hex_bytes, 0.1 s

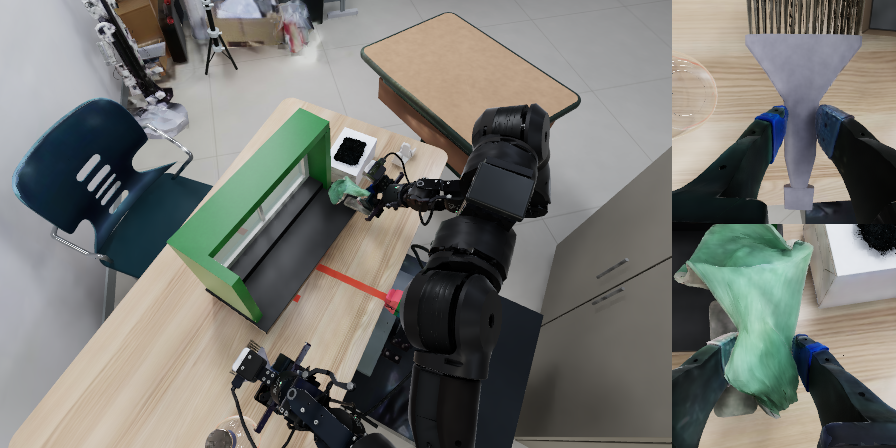R 73 813 555, -61 66 44, 57 -3 82, 30. L -128 782 102, -41 86 29, 50 -6 86, 20. Camera 902, 0 87 50, 100 0 0

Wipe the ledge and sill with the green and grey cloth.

800800800800800800FFF800800800800800800F28
